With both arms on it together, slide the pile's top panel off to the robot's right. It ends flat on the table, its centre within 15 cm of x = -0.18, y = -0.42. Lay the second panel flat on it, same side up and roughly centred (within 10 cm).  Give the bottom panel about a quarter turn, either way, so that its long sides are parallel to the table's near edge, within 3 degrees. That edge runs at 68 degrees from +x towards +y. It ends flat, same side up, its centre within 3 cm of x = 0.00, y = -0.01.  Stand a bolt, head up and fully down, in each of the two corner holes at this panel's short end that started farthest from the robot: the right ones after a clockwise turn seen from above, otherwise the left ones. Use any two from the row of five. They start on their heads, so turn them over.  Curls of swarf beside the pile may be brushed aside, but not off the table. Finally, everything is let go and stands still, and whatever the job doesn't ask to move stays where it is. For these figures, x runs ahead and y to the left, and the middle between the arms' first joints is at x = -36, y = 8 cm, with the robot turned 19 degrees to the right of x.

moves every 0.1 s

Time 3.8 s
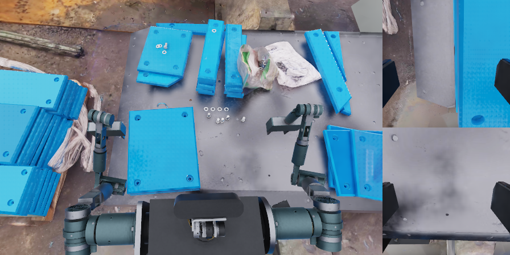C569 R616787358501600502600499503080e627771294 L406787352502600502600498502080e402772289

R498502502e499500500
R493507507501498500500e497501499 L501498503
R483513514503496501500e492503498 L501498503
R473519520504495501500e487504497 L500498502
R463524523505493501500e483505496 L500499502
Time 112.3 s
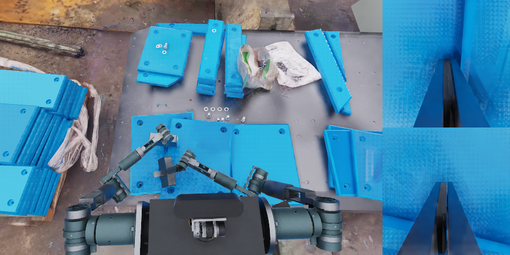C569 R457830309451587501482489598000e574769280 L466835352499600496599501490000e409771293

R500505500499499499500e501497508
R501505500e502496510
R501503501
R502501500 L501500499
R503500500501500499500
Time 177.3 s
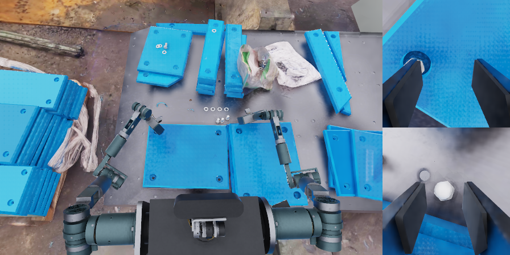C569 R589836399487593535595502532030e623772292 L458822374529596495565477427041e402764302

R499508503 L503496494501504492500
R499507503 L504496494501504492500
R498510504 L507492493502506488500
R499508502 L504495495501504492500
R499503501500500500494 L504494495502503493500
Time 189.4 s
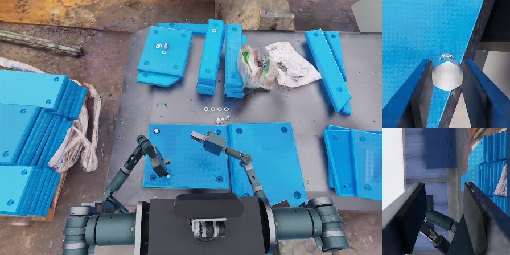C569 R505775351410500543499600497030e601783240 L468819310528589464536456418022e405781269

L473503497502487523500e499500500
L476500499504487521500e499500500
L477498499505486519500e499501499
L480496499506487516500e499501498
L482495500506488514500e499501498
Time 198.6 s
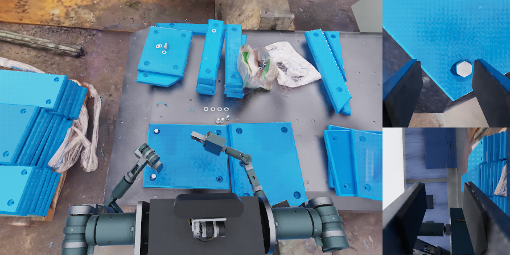C569 R505775351410500543499600497030e601783240 L450818320497600493579498439041e408783263

Le504501497
Le504501497
hold
hold
hold
L501504496
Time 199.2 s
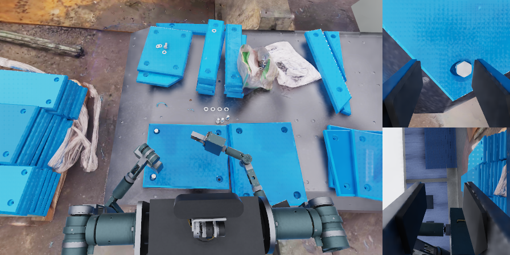C569 R505775351410500543499600497030e601783240 L450818319497600493579498439041e409784262

L500509492
L500511490
L500511490
L500511490
L500508492
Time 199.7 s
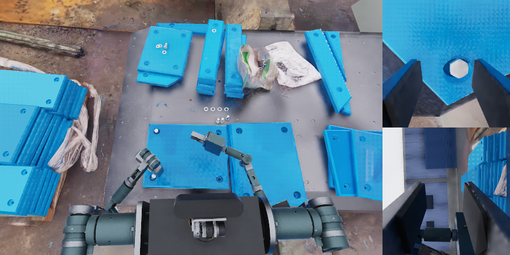C569 R505775351410500543499600497030e601783240 L450824315497600493579498439041e408784256

L500507492e503502488
L501508492e503502487
L501509491
L500508493
L500508493
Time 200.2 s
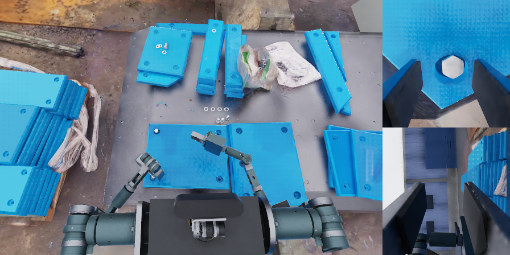C569 R505775351410500543499600497030e601783240 L451827311498600493580498439041e408785251

L500507494
L500506494
L500505495
L500505497
L500505499e504501494
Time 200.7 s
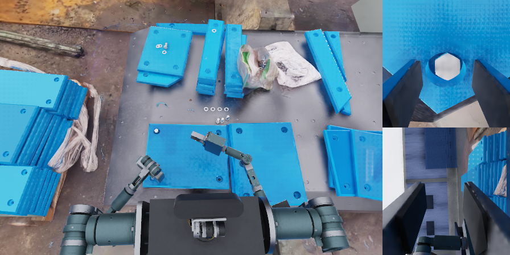C569 R505775351410500543499600497030e601783240 L451830309497600493579498439041e407785248

L500504500e505501495
L501504499
L500504500
L500504500
L500504499
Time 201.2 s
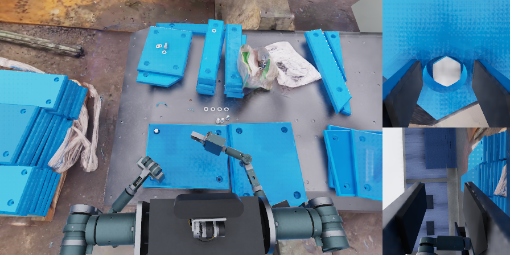C569 R505775351410500543499600497030e601783240 L451832309497600493579498439041e407785247

L500503499
L499503500
L500503500
hold
L500501500500499500495e505500496
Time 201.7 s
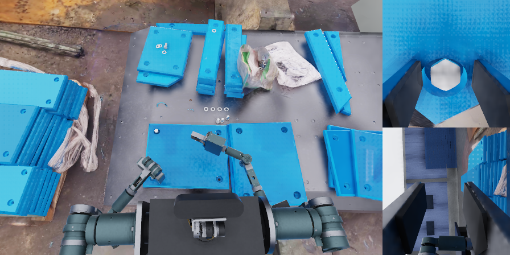C569 R505775351410500543499600497030e601783240 L451834309497600493580498439039e407785246

L500500500500499500495e505500497
L501500499500500500493
L500500500500500500493
L500500500500500500493
L500500500500500500493
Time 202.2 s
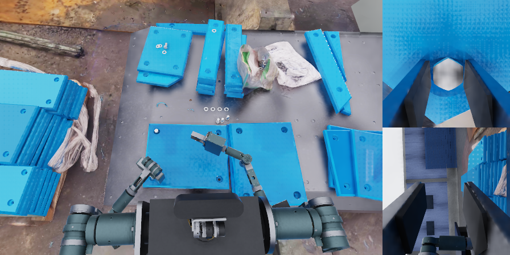C569 R505775351410500543499600497030e601783240 L451834309497600493580498440025e408785246

L500500500500500500493
L499500500500500500493
L500500500500500500493
L500500500500500500495
L500500500500500500495
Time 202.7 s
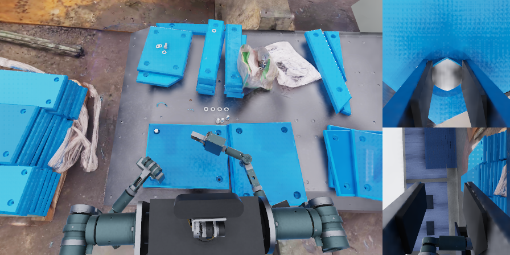C569 R505775351410500543499600497030e601783240 L451834309497600493580498440022e408785246

L499500500500500500507
L498500499
L498500498
hold
L499500499
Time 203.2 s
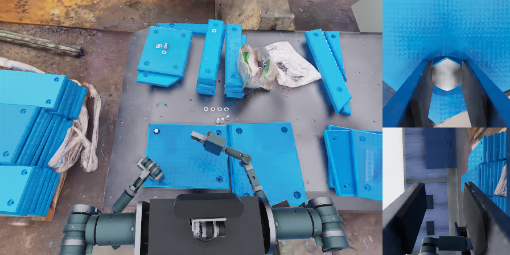C569 R505775351410500543499600497030e601783240 L451834309498600493580498440022e408785245

L498500498
L498500498
L499500498e505500495
L499500498e506500495
L498500497
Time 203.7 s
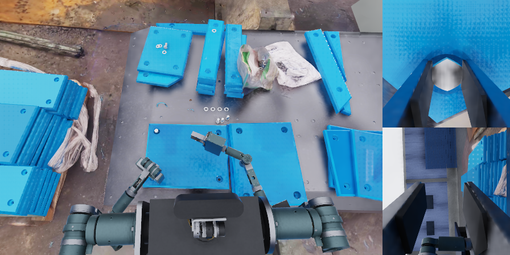C569 R505775351410500543499600497030e601783240 L450833308498600494580498440023e409785244

L497500497
L498500498
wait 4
L499501498
L499501498
L498500498
L498500498
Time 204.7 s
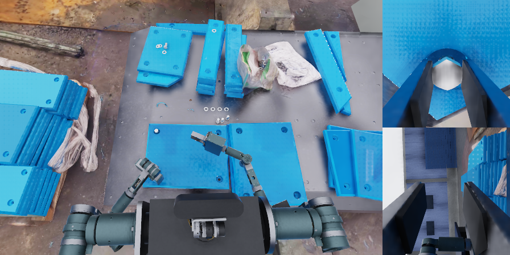C569 R505775351410500543499600497030e601783240 L449833308498600494580498440023e408785243

L499501498500500500518
L499501499500500500518
L500500500500500500507
hold
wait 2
L500496501
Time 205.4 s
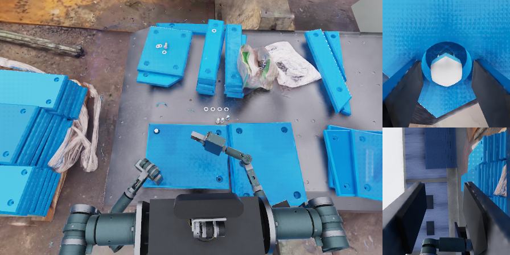C569 R505775351410500543499600497030e601783240 L449833306497600493580498440040e408785242

L500492501
L500488501
L500486501
L501490501e510501500
L501492505e511501503
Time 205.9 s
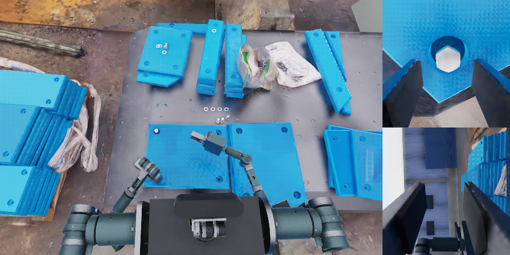C569 R505775351410500543499600497030e601783240 L448828307497600493580498439040e410785244

L502491510
L501491512
L501491512
L501491512
L501494508
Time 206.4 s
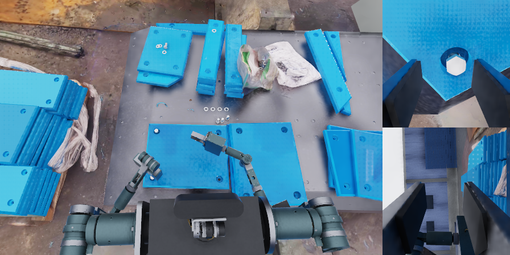C569 R505775351410500543499600497030e601783240 L449824312497600493580498440040e413785249

L500494507
L500492509
L501491512
L501491512
L501491512
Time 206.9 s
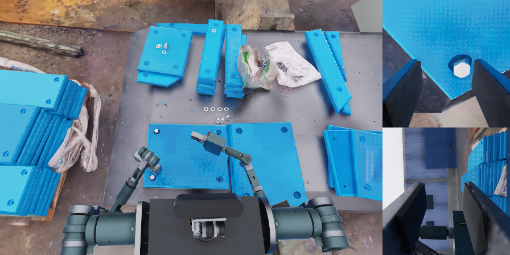C569 R505775351410500543499600497030e601783240 L449820317497600493580498440040e415785254

L501494507
L500498503
hold
hold
hold
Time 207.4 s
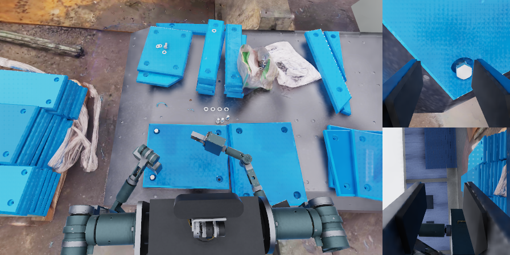C569 R505775351410500543499600497030e601783240 L449819318497600493580498440040e416785257

hold
hold
hold
hold
hold
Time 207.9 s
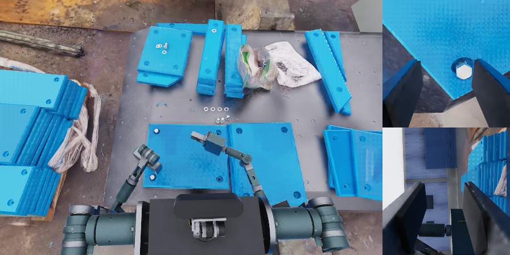C569 R505775351410500543499600497030e601783240 L449819318497600493580498440040e416785257

hold
hold
hold
hold
hold
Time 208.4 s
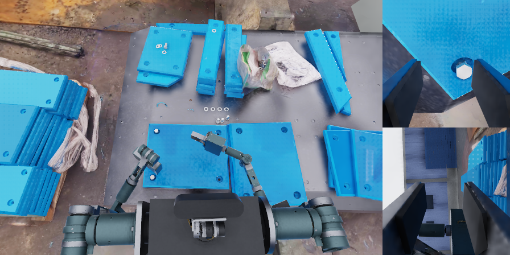C569 R505775351410500543499600497030e601783240 L449819318497600493580498440040e416785257

done
